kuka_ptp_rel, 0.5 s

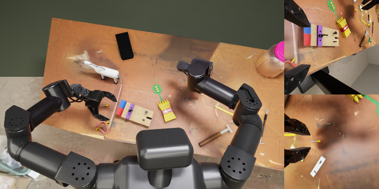R joints -68 -35 87 -84 15 79 82, 471 -293 77, -11 -23 -97, 89 -46 1, 35. L joints -79 67 -112 -92 33 -19 -57, 331 195 110, -24 -66 -71, -94 34 0, 99. Camera 13 58 1315, 32 -1 -95, -1 -100 1

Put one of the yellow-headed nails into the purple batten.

R: PTP_REL {A1 0.18, A2 0.38, A3 -0.39, A4 1.04, A5 -0.10, A6 0.58, A7 -0.19}
R: GRIP(35.4)
L: GRIP(99.6)
